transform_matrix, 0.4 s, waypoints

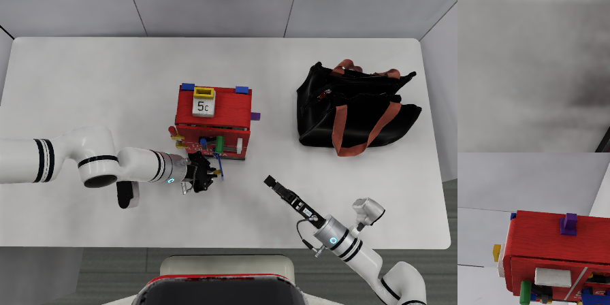R 270 -101 140, 66 75 1, 12 -10 -99, 17. L 301 32 89, 10 -48 -87, 99 17 2, 9. Camera 147 -11 866, 25 0 -97, -1 -100 0
right matrix: 0.739 0.120 0.663 0.270 -0.656 -0.095 0.749 -0.101 0.153 -0.988 0.008 0.140; gripper: 0.017
left matrix: -0.138 0.985 0.102 0.301 0.858 0.170 -0.484 0.032 -0.494 0.021 -0.869 0.089; gripper: 0.009

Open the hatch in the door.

right matrix: 0.740 0.118 0.663 0.271 -0.656 -0.094 0.749 -0.102 0.151 -0.989 0.008 0.140; gripper: 0.016
left matrix: -0.020 1.000 0.009 0.302 0.866 0.021 -0.500 0.041 -0.500 -0.002 -0.866 0.089; gripper: 0.005
